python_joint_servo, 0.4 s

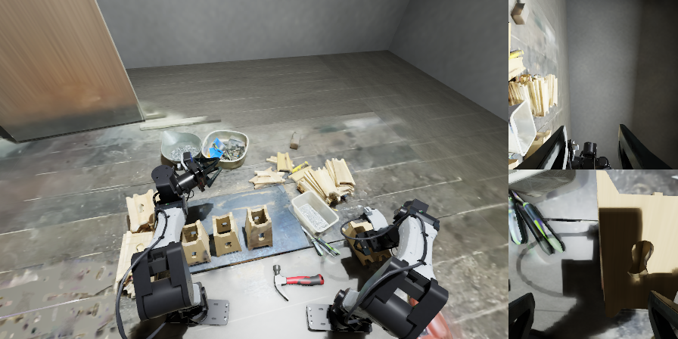R joints -38 76 59 -67 -13 -56, 208 -344 135, 23 11 -97, 31 -95 -4, 95. L joints 18 79 48 38 67 -97, 379 194 318, 66 -75 5, -2 4 100, 45. Camera -121 55 862, 67 1 -75, 4 -100 2
right.servo_j([-0.664, 1.324, 1.032, -1.165, -0.231, -0.969])
right.gripper.move(0.095)
left.servo_j([0.321, 1.379, 0.831, 0.666, 1.176, -1.685])
left.gripper.move(0.045)

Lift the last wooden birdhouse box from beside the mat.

right.servo_j([-0.865, 1.389, 1.011, -1.087, -0.324, -1.210])
right.gripper.move(0.096)
